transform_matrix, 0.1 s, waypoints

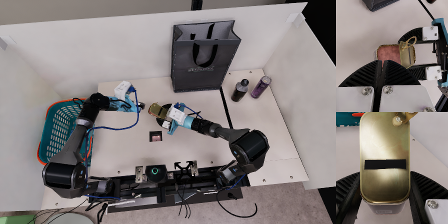R 311 -7 133, 53 75 -38, 84 -49 21, 53. L 322 81 214, 30 -63 -71, -62 -70 36, 0. Camera -108 -13 958, 46 -3 -89, -9 -100 -1
right matrix: 0.032 0.845 0.534 0.311 0.437 -0.492 0.753 -0.007 0.899 0.209 -0.385 0.133; gripper: 0.053
left matrix: 0.726 -0.621 0.295 0.322 -0.337 -0.696 -0.634 0.081 0.600 0.361 -0.714 0.214; gripper: 0.000

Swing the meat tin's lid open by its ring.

right matrix: 0.119 0.885 0.451 0.304 0.347 -0.462 0.816 -0.004 0.930 0.059 -0.362 0.133; gripper: 0.012
left matrix: 0.935 -0.290 0.203 0.313 -0.061 -0.698 -0.714 0.062 0.348 0.655 -0.670 0.173
